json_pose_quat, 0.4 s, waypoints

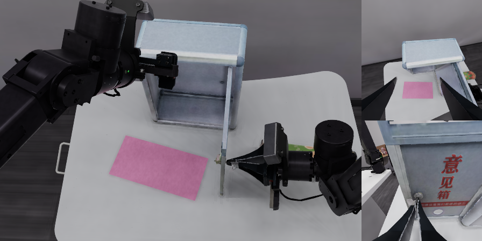R 281 -55 141, 12 98 -15, 99 -13 -4, 4. L 400 108 323, 67 -26 -70, -28 -96 9, 87. Camera -4 -1 845, 48 7 -88, 2 -100 -7
{"right": {"position": [0.281, -0.055, 0.141], "rotation": [0.440, -0.577, -0.492, -0.481], "gripper": 0.004}, "left": {"position": [0.400, 0.108, 0.323], "rotation": [0.095, 0.915, -0.112, 0.377], "gripper": 0.087}}

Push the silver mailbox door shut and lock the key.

{"right": {"rotation": [0.442, -0.574, -0.494, -0.481], "gripper": 0.000}, "left": {"position": [0.451, 0.069, 0.323], "rotation": [0.099, 0.913, -0.129, 0.375], "gripper": 0.088}}
